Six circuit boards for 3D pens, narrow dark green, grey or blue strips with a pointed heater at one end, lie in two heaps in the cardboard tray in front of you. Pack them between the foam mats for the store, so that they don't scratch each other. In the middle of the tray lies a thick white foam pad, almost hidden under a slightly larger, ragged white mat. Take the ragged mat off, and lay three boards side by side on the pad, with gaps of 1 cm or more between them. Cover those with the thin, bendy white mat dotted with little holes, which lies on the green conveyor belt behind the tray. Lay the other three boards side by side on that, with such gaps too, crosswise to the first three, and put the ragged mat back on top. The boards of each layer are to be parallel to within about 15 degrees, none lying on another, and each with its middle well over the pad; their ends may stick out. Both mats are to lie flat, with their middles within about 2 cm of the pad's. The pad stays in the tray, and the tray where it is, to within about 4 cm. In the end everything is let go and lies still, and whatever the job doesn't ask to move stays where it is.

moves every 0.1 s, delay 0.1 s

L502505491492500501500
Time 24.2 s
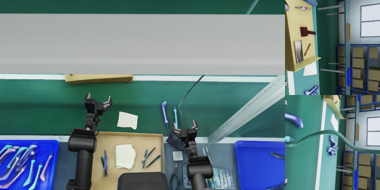C566 R554810347489526596599498512107e564774210 L440776376515525596599500485107e424777240

L503509482484500502500
L505506476486501503500e487497502
L505507472489501502500e486498494
L506514468489501502500
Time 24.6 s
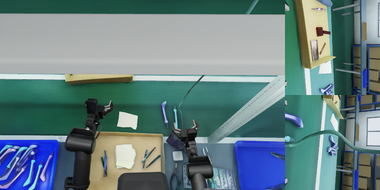C566 R554810347489526596599498512107e564774210 L442782366514546588599500484107e422777240

L506514467489501502500
L506514467488500502500
L507513468488500502500
L505507481494501500500e495499497
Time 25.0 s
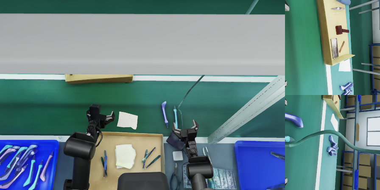C566 R554810347489526596599498512107e564774210 L445788351513561578599501483107e422777237

L504508481494500500500e495499496
L501514471489499502500
L507514467488501502500
L504507481494501501500
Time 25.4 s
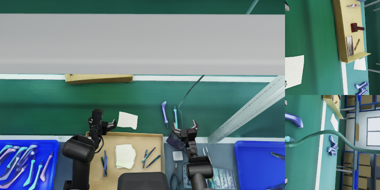C566 R554810347489526596599498512107e564774210 L447793341512571569598500482107e421777236

L498510481493500502500
L504515471489500502500
L501518466487499502500
L500513477491500501500e480493498
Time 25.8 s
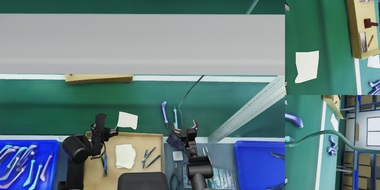C566 R554810347489526596599498512107e564774210 L448798330510580559598500482107e415775236

L501513478491500501500e488496498
L504515471489500503500
L507519467487501502500
L506512479492501500500e479492496
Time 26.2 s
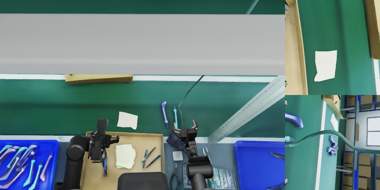C566 R554810347489526596599498512107e564774210 L449802320508587548598501482107e410774235

L503512478492501501500e470487496
L504514470489501503500
L507518465487501502500
L505512478492501501500e478488499
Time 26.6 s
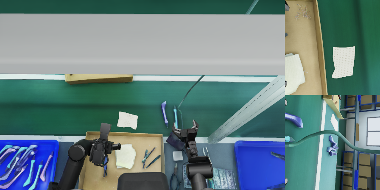C566 R554810347489526596599498512107e564774210 L451808309507593536598500482107e402770234

L505512478492501502500
L509514472490501502500
L511516467488502502500
L506509479493502502500e478482512
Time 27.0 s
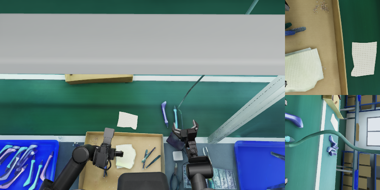C566 R554810347489526596599498512107e564774210 L454813298505597522598499482107e394764236

L510510482493501502500
L517513477490501502500
L521517472488501502500e492487530
L511511484493501502500
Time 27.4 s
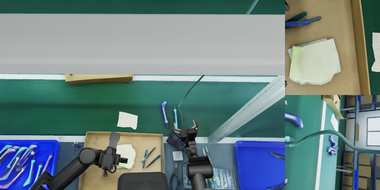C566 R554810347489526596599498512107e564774210 L460818289502600509598499482107e389760243

L511512487494502501500
L516516486494500501500
L518516486494500501500e508503513
L511511491496501501500e503499513
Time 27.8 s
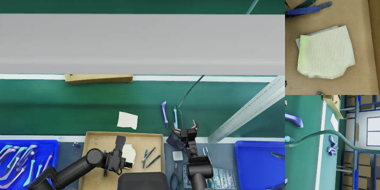C566 R554810347489526596599498512107e564774210 L466824283500600500598500481107e391760249

L508509495
L508510495
L508510495
L506509495e499496509
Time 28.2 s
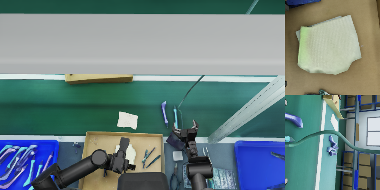C566 R554810347489526596599498512107e564774210 L468827282500600500598500480107e392760251

L505507496e496493512
L501504499
L502505499
L503506499
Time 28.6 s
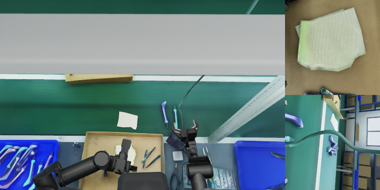C566 R554810347489526596599498512107e564774210 L470830281500600500598500480107e392759254

L504507498e500496508
L503505498e497494510
L498502500
hold
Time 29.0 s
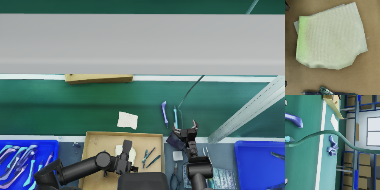C566 R554810347489526596599498512107e564774210 L471831280500600500598500480107e393759256

hold
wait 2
L496504502
L493507504
L492514505
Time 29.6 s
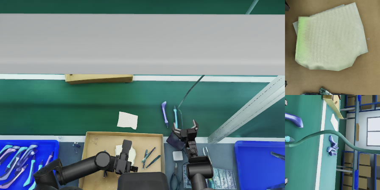C566 R554810347489526596599498512107e564774210 L470833281501600499598499481107e392758256

L495520504
L497521501
L500519499e502500504
L500513498e501499505
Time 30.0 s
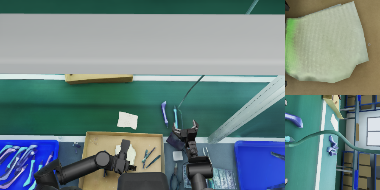C566 R554810347489526596599498512107e564774210 L468841282500600499598500481107e393758256

L500508500
L501504500501499500472
L501501500500499500472
L501500499500500500479
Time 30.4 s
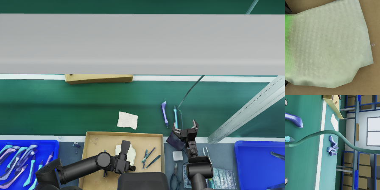C566 R554810347489526596599498512107e564774210 L468843282500600500598500482092e393758257

L501500499500500500488
L501500499500500500488
L501500499500501500488
L501491499
L501481499
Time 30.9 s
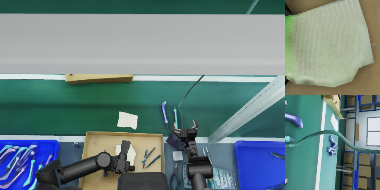C566 R554810347489526596599498512107e564774210 L468840281500600499598500481092e392757258

L495465510
L490455519500501499490
L486467530
L483484535e491479519
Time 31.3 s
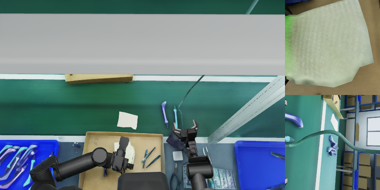C566 R554810347489526596599498512107e564774210 L465827288501600498598498479092e389752261

L481492535501501501490e493479520
L486495523
L487498523
L484500527
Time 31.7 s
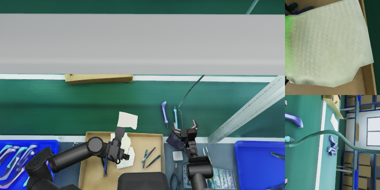C566 R554810347489526596599498512107e564774210 L460826297501600498597499478091e387747266

L480499535501500500490
L487498524
L487498524
L485499528501501500490
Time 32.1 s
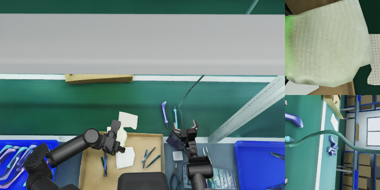C566 R554810347489526596599498512107e564774210 L454826307501600499597499477091e388744270

L482498535
L488498524e503491512
L487498524
L483499528500501501490
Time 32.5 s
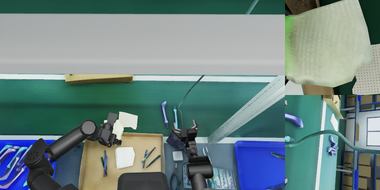C566 R554810347489526596599498512107e564774210 L449826318501600499597499476091e389741274

L481499535
L489498523
L488498522500501500490
L485499528
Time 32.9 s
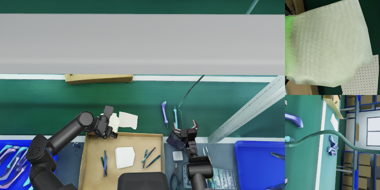C566 R554810347489526596599498512107e564774210 L442826330501600499597499474091e393738280

L480498535
L488498523
L489503522501500501490
L486509527
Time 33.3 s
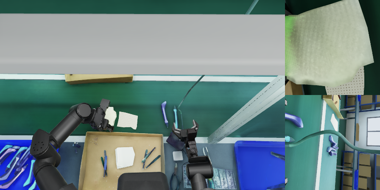C566 R554810347489526596599498512107e564774210 L437827339501600499597499474091e398737285

L482510531500501500490
L489505519
L494513510
L495524508
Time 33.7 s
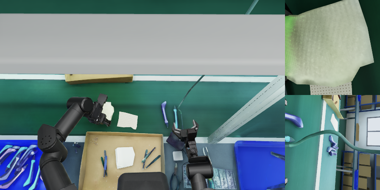C566 R554810347489526596599498512107e564774210 L432833348501600500596499473091e406736291

L495525507500501501490
L496515505
L498512502
L499513502
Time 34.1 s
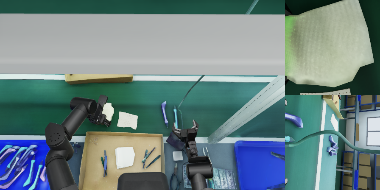C566 R554810347489526596599498512107e564774210 L431840350501600500596499472091e411738292

L500513500
L500510499
L499508499
L499506500
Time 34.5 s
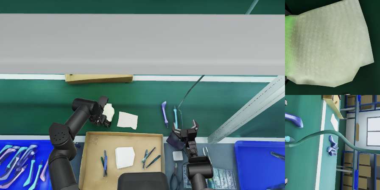C566 R554810347489526596599498512107e564774210 L431844349500600500596500472091e413739293

L500506500
L500507500
L500508500
L499505500
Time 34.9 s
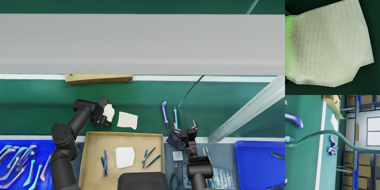C566 R554810347489526596599498512107e564774210 L431847349500600500596499472091e415740293

hold
hold
hold
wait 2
L500500500500501500517
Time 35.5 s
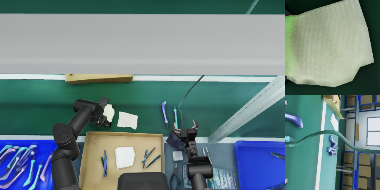C566 R554810347489526596599498512107e564774210 L431847349500600500596500472091e416740293

L500500500500501500517
L501500500500500500513
hold
hold
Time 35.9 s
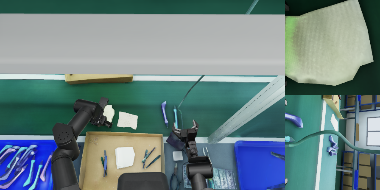C566 R554810347489526596599498512107e564774210 L431847349500600500596500472107e415740293

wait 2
L500490500
L500480500
L499462499500498500490
L500449495500496500490
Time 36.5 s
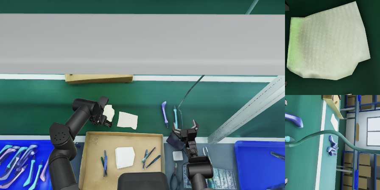C566 R554810347489526596599498512107e564774210 L432839348499600498596500473105e409738291

L502460486501497499484
L503476475501498499489
L504486466500498499493
L502492480
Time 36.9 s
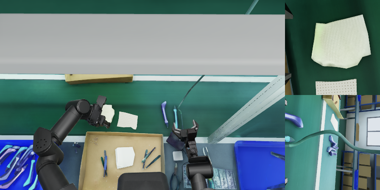C566 R554810347489526596599498512107e564774210 L433826340500600500597500477089e397736285

L502499478500499500491
L504500469500498500491
L503503461499498500494
L502502474
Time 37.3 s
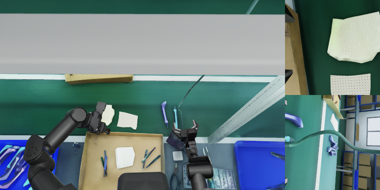C566 R554810347489526596599498512107e564774210 L434825329500600500598500480080e389738276

L503501474499499500491
L503500468500498500491
L503502461499498500494
L503501473
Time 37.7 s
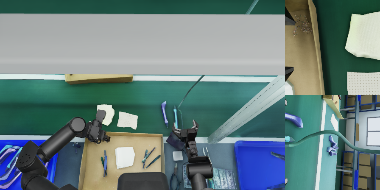C566 R554810347489526596599498512107e564774210 L436825317500600500599500483072e383738269

L503501474500499500491
L503500469500497500491
L503501461499498500494
L502501473
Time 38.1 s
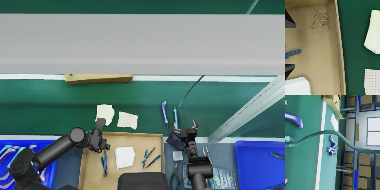C566 R554810347489526596599498512107e564774210 L437825305501600500599499486063e378737261

L502502473499499500491e493501483
L503501468500498501491e491500480
L504501461499498500494
L503501473
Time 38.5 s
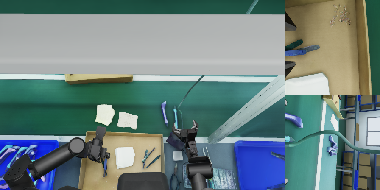C566 R554810347489526596599498512107e564774210 L439825294501600500599499489055e374736255

L502504473499499500491
L503505471500498501491
L503505469499498500494
L502504478
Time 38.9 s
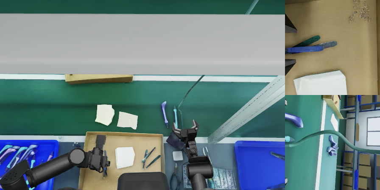C566 R554810347489526596599498512107e564774210 L440827283501600500600499491047e372735250

L500506484499499501491
L500508486499498501491
L501509487499499500494
L501507489500499500500
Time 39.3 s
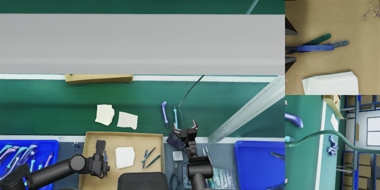C566 R554810347489526596599498512107e564774210 L440829278500600500600500493038e372735247

L500506491
L500504492
L499505494499499500491
L500506495499498500491
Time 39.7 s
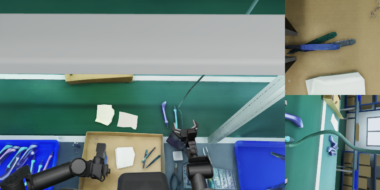C566 R554810347489526596599498512107e564774210 L441831276501600500600499495033e372736246

L499507494500497500494
L500505495
L499502496
hold
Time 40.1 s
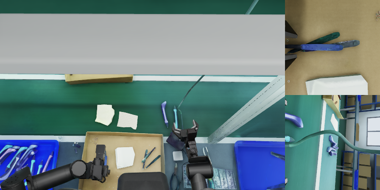C566 R554810347489526596599498512107e564774210 L441833275501600500600499498029e372736245

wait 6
L500505497
L500510495500498500500
L500511495
L501510498
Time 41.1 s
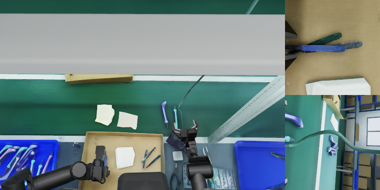C566 R554810347489526596599498512107e564774210 L440835273501600500600499499029e372737245

L501506500499500500471
L500502500499500500471
L500500500500500500484
L500500501500500500494
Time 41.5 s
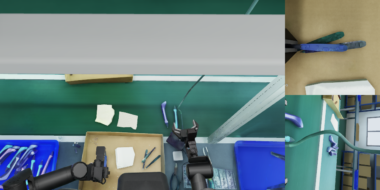C566 R554810347489526596599498512107e564774210 L440837273501600500600499499007e372738245

L500500501500500500494
L500500501500500500494
L501493501
L502485501
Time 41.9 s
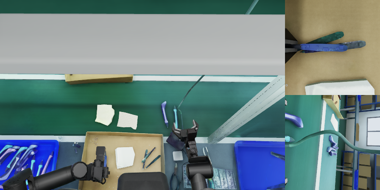C566 R554810347489526596599498512107e564774210 L441836273501600499600499499007e373739245

L517479508501498500494
L530477515501497500494
L539485517501497499494
L536495517501497499494
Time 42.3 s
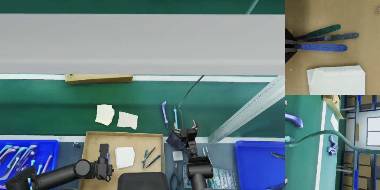C566 R554810347489526596599498512107e564774210 L450829277500600500600501503007e376743248

L533499514500497499494
L532500515
L534500515500497499494
L532500513500497500494
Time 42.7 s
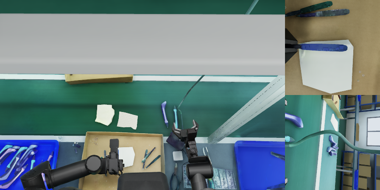C566 R554810347489526596599498512107e564774210 L465828283500600499600500507007e386753255

L528502511500497500494
L525503510e519509517
L520503509500498500494e515504518
L513502507
